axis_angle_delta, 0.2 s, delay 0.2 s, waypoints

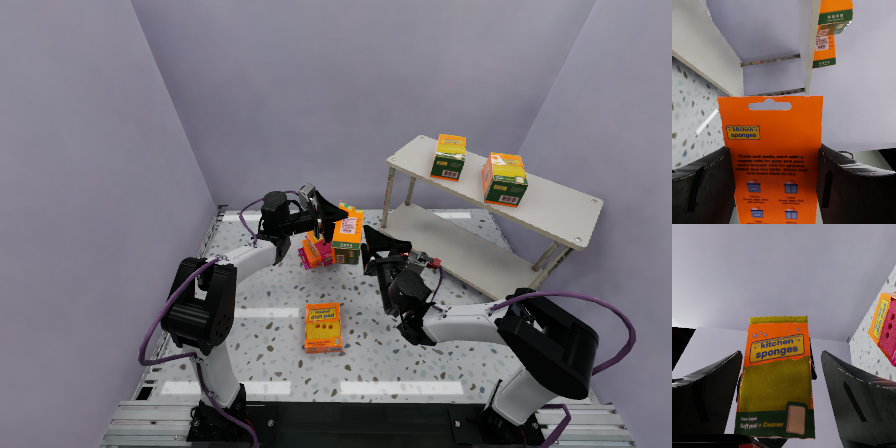R 360 -19 259, 98 11 16, 15 5 -99, 81. L 407 33 272, 32 -95 -1, -14 -5 99, 65. Camera -120 45 809, 70 2 -72, 1 -100 -2

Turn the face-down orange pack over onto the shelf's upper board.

right position: -0.9 3.0 0.0; rotation: -0.38 -0.01 0.92 6.0; gripper: 6.2
left position: -0.5 -0.4 -0.1; rotation: 0.23 -0.22 -0.95 1.5; gripper: 6.0
